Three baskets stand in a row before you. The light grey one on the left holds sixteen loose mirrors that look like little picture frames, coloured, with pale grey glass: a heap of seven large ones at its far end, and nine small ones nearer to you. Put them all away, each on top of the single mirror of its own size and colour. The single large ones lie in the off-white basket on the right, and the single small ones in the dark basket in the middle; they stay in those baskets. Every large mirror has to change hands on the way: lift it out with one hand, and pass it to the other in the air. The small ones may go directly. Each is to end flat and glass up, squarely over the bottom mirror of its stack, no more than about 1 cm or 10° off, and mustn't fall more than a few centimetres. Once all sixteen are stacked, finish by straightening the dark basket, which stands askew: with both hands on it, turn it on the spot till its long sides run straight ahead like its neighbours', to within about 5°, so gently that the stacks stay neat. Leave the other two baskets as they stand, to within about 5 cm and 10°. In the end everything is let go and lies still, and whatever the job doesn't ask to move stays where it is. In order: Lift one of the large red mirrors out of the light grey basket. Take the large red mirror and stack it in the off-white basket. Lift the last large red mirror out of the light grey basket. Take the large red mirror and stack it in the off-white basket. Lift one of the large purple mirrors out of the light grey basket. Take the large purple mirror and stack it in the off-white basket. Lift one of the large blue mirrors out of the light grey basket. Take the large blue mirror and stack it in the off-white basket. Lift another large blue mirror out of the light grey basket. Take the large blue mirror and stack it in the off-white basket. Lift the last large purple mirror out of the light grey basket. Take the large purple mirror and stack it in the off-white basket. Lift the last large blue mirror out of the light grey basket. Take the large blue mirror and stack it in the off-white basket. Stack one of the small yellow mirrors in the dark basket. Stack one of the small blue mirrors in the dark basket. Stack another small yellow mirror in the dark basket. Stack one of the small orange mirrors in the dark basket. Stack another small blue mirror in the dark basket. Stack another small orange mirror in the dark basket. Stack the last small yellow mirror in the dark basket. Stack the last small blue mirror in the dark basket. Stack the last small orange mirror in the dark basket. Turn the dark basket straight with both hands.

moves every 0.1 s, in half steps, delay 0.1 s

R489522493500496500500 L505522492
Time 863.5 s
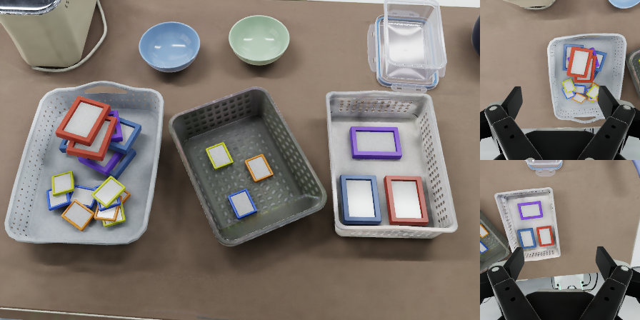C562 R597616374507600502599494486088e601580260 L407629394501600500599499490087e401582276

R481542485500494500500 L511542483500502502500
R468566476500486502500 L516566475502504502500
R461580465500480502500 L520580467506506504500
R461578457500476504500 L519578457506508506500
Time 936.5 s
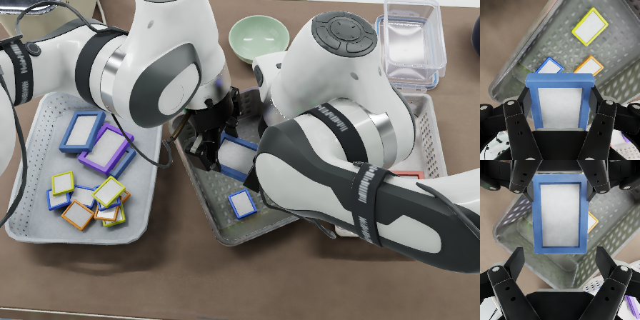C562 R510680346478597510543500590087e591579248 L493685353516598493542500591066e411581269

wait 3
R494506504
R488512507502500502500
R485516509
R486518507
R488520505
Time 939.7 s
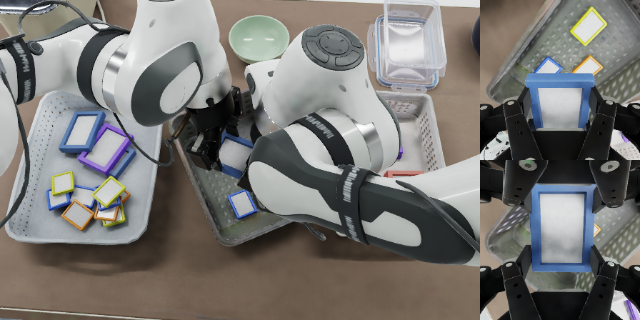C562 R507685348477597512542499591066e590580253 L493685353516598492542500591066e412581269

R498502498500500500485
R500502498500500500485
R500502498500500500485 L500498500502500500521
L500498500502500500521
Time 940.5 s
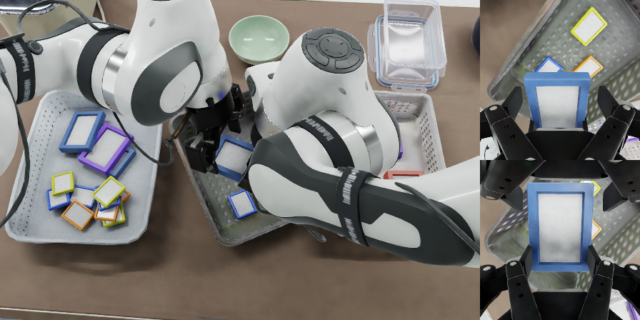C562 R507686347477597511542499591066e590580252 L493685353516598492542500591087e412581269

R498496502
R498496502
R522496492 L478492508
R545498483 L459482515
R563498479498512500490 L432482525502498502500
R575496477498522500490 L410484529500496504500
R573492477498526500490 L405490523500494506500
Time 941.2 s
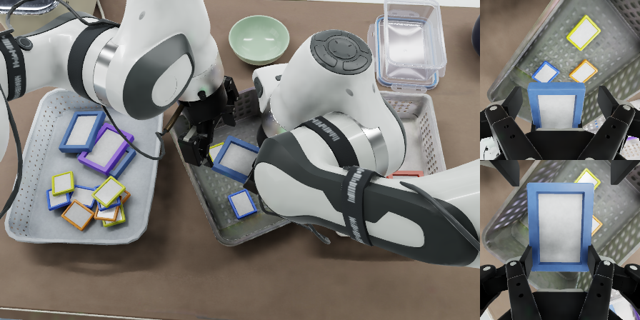C562 R512688347477597511546501589066e591579251 L488683357517598494542498591087e410581268

R569490477498530500490 L399500519499494508500
R567490477498532502490 L397506515501492508500
R565490479498532502490 L399510515501494510500
R567492481498534502490 L395512516501494510460
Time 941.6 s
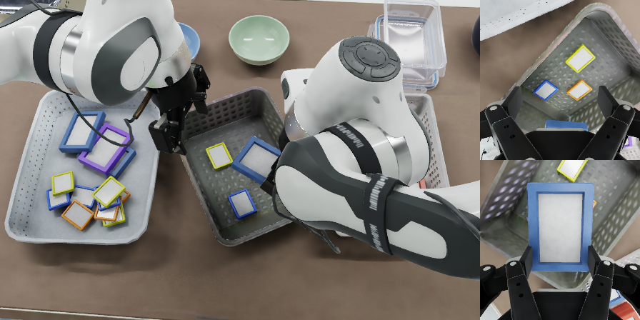C562 R520688345478597512558503581066e593579246 L476682362517598495538498593087e407580267

R567492481498534502490 L391512520501494512460
R565492481500534502490 L395512520501494512460
R565492481500534502490 L393512520503492512460
R567492479500534502490 L391512520503492512460
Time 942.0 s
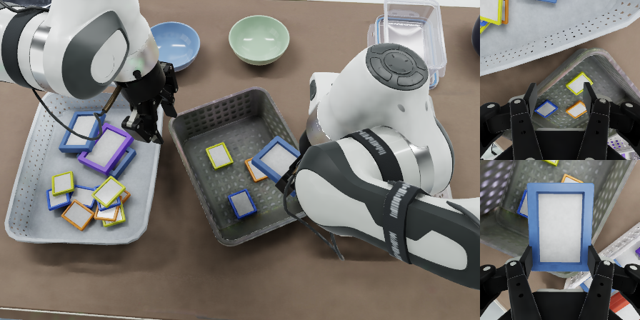C562 R528688344479597514571505571066e595578241 L463684366514599496534499594046e405580266

R563492479498532502490 L395510518503494512460
R565492481498534504490 L395510520503494510463
R565492481498534504490 L393510522503494510477
R563492483500534504490 L397512521503494510492
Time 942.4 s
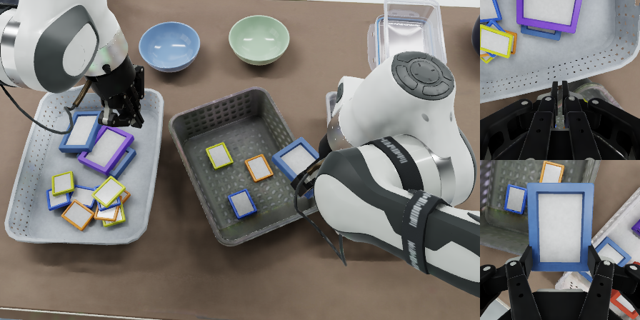C562 R536689343481597515581507558066e596578236 L449685370512599497530499595000e403580266

R563492481500534504490 L395512522503492512500
R563494481500534504490 L395512524503492512500
R561494480500532504490 L401512523503494512500
R563496481500534504490 L400514525503494510500
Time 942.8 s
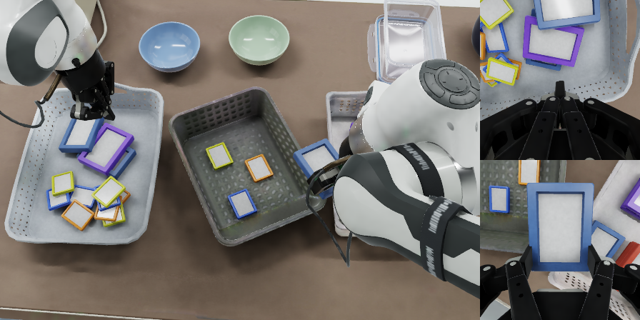C562 R543690342482597517589509544066e597578232 L436686374509600498526500597000e402580266

R563498481500534504490 L398516527503494510500
R559500482500534504490 L400518527503494512500
R557506482500534504490 L400528529503494512500
R555512482500534504490 L402538531501492512500
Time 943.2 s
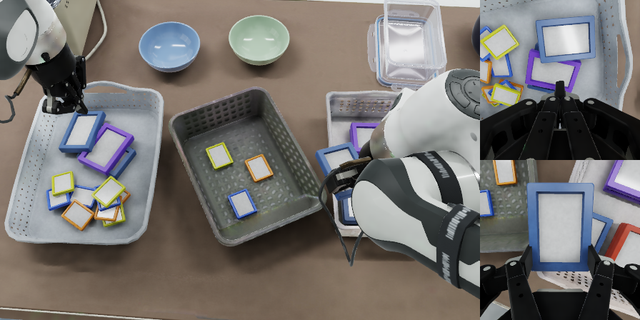C562 R551692341483597518595511528066e598579228 L422686378507600500522499598000e401580267

R551514482502532504490 L408546533501494512500
R545522483502534506490 L416566532499494512500
R537526483502532506490 L428576529499494512500
R531526484502530504490 L440580524499494512500
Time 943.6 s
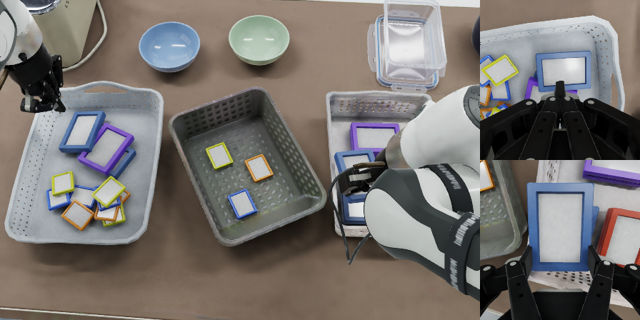C562 R557696340484597521598514512066e598579227 L411692381505600501518498598000e400581270

R523518486500524502490 L453568519499496510500
R513518489500518502490 L465562513499498508500
R505520492502512502490 L475552510499500508500
R502522494502508502490 L478548508501500508500
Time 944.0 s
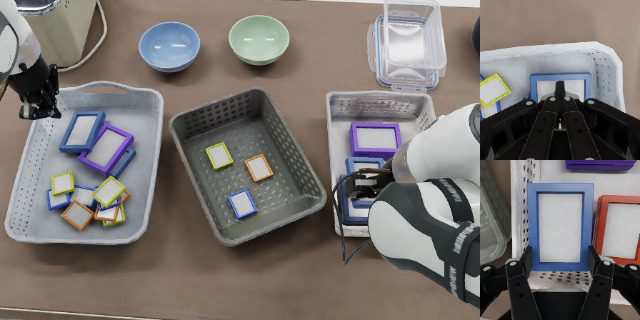C562 R560700339485596522599515502066e597579227 L407700383503600500515499599000e401582275

R500524494500508500490 L480544505501500508500
R500524496500506500490 L480540503501500508500
R498522498 L480536503499500508500
R498522500500504502490 L480534503498500506500
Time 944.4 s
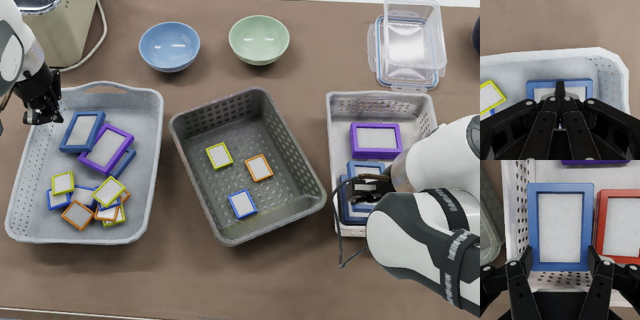C562 R560703338486596523599514500066e597579228 L407704383503600501515499599000e401582277

R498520500498506502490 L480534505498500506500
R498520500 L480534505498500506500
R496514500 L480530505498500506500
R496510500 L482524505500500506500
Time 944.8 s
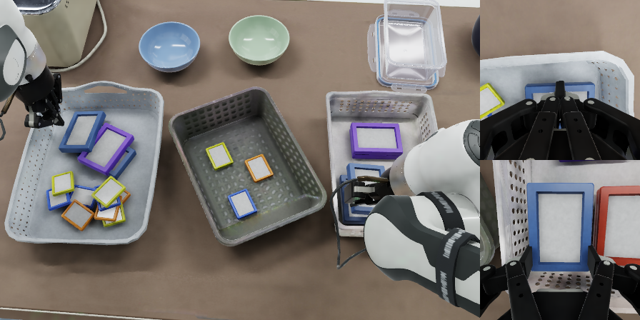C562 R560705338486596523599515498066e596578230 L407707383502600501515499599000e401583279

R496506500 L482520505500500506500
R496502500 L482516503500500506500
L484516503498500506500
L484516503498500506500
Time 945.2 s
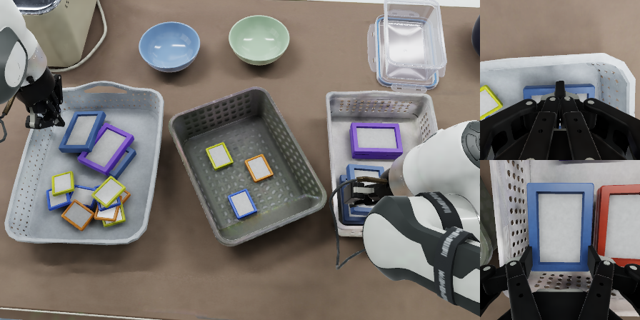C562 R560706338486596523599515498066e596578231 L406707383502600501515499599000e401583279

L486514503
L490510503
L496506504
hold
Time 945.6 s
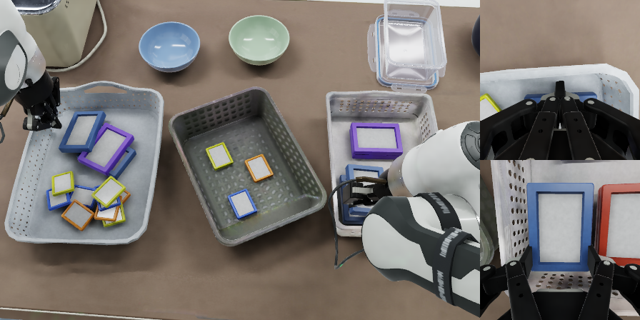C562 R560706338486596523599515497066e596578231 L404710383500600500516500599000e401583280

L504498504
L504496504
L504496504
L502496502
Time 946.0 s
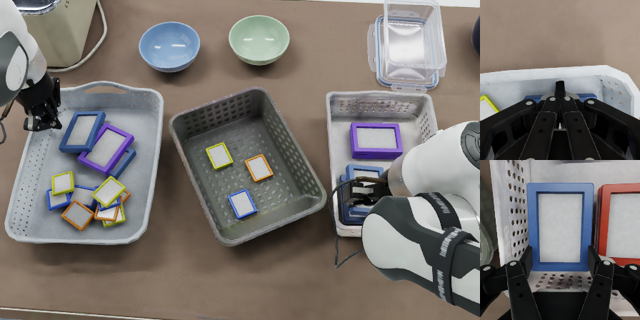C562 R560706338486596523599515497066e596578231 L404710383500600500515500599000e401583281

hold
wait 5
R496512500 L500512498
R494526500502500500490 L500526498
R492540501 L500532498
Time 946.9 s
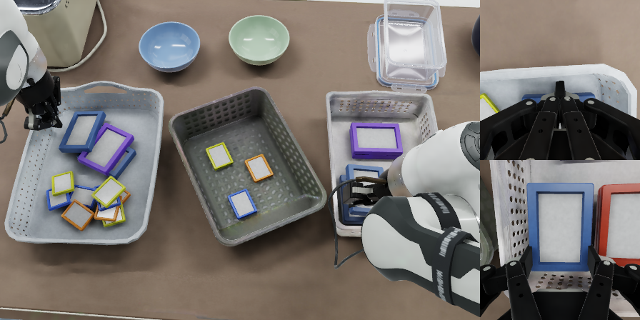C562 R559706338486596524599515497066e596578233 L404710384500600500515500599000e401584281

R494550498 L500536500
R496542496 L500528502
R500528494 L502518502
R500512494 L512510499
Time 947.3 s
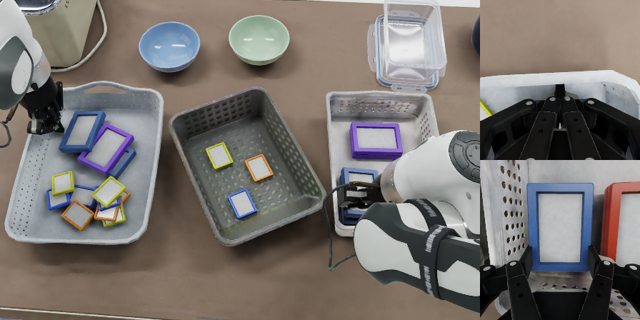C562 R558712339486596524599515497066e595578238 L404714383499600499515501599000e402584283

R500502494 L522504498
R500498494 L530502498
R500498494 L532502496
R500498494 L530502496
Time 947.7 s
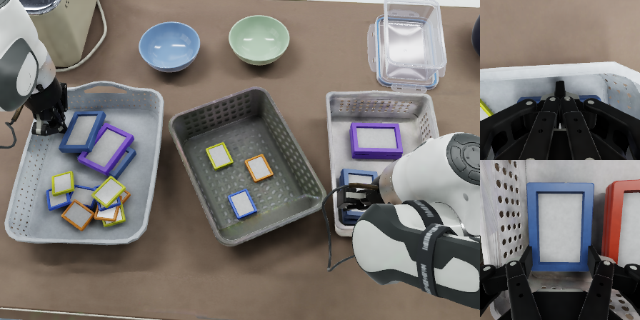C562 R558713339486596524599515497066e595578239 L407714383499600499515501599000e402585284

R500498494 L522502496
R500498494 L522502496
R500498494 L522502494
R502498494 L524502494
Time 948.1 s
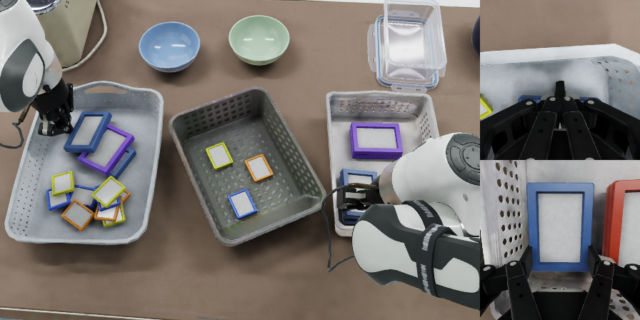C562 R558713339486596524599515497066e595578239 L410714383499600499515501599000e403585284

R504498494 L524502494
R504498496 L520502495
R504498496 L514502495
R506498496 L510502495
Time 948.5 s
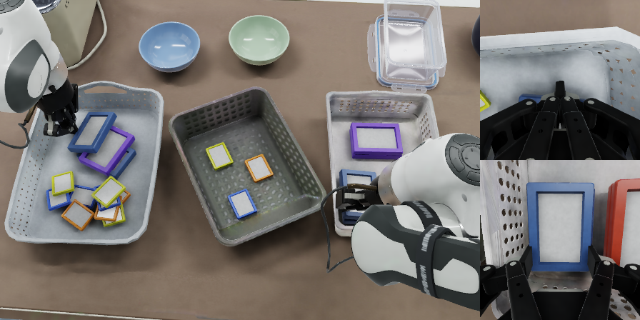C562 R558713339486596524599515497066e595578239 L412714383499600499515501599000e403585284

R506498496 L506502496
R504498496 L506502496
R504498498 L506502496
L502500494
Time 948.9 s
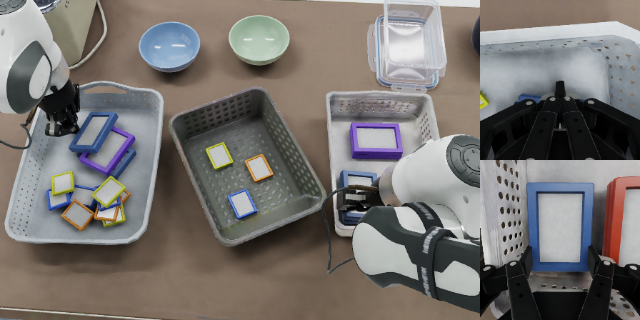C562 R558713338486596524599515497066e595578239 L413715383500600500515500599000e403585284

L500498494
L496496496
L496496498
L498494498
